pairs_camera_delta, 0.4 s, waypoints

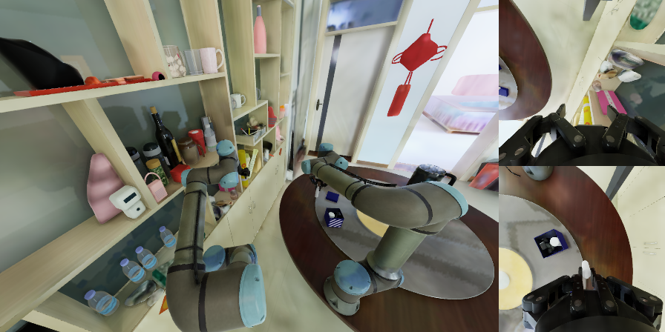R 471 150 1051, 8 84 54, -84 -23 49, 20. L -65 66 919, 12 46 88, -99 -3 15, 88. Camera 974, -8 -83 -55

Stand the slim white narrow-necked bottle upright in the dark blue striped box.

R: position x=+89 y=+65 z=-80 rotation rx=-1.9 ry=-20.5 rz=-13.3 grip=-15
